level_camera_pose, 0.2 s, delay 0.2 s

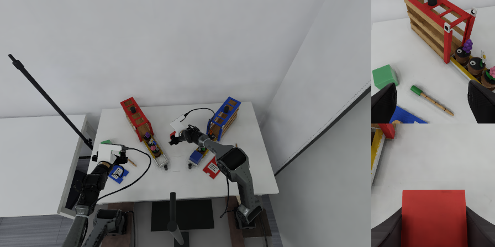R -70 956 558, -40 81 44, 75 1 67, 46. L -330 805 395, 1 57 82, 100 6 -5, 70. Camera 1032, -2 83 56, 100 2 0
R483739390460581544575501567046 L417701349501557582600506495070

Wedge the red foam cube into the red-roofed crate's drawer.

R477727362465586536577506563044
